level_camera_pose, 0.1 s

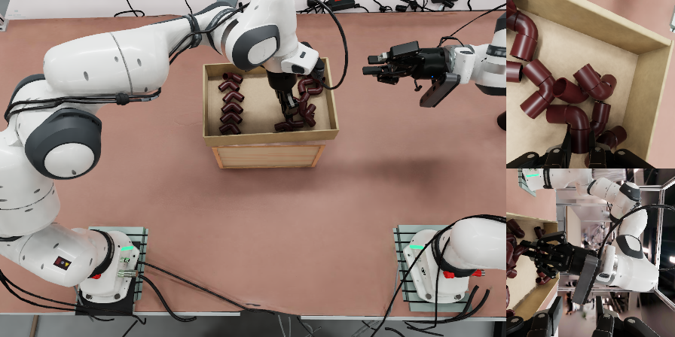R 277 641 484, -100 1 0, -1 -100 0, 40. L 81 792 438, 16 95 -26, 31 -30 -90, 22. Camera 1047, -2 95 32, 100 2 0
R569660371400501500499400500040 L520698360516595474531470410022

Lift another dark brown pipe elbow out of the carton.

R569660371400501500499400500041 L519692360516595474530470409000
